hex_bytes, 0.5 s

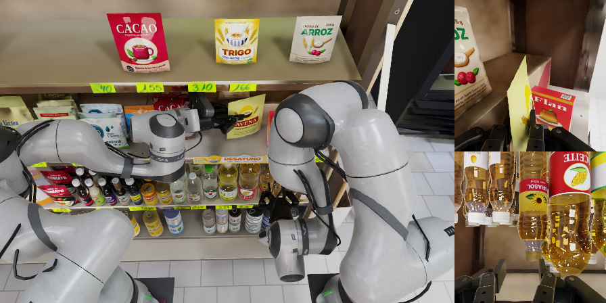R 174 989 594, -2 21 98, -100 0 -2, 45. L 38 759 731, 88 25 40, 42 0 -91, 22. Camera 872, 0 80 61, 100 0 0

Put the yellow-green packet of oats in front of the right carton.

8008008008008008008037EF8047FE8017F980EFED
